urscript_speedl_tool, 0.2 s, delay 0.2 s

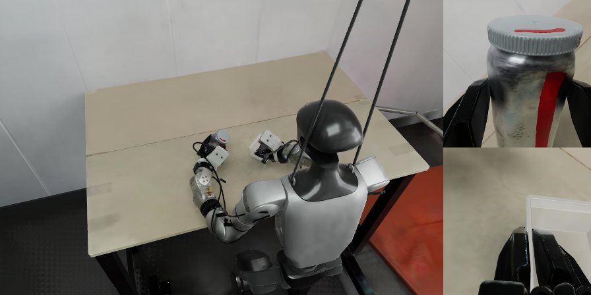R 129 887 779, -65 54 53, 53 -17 83, 5. L -16 838 784, 29 -6 96, 80 57 -21, 54. Camera 944, 0 74 67, 100 0 0

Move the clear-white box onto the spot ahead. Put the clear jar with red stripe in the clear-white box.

speedl(in_tool([-0.017, -0.002, 0.006, 0.00, 0.00, 0.00]), a=5) # right
rq_move(255) # right
speedl(in_tool([0.050, 0.019, 0.077, -0.29, 0.20, 0.83]), a=5) # left
rq_move(217) # left
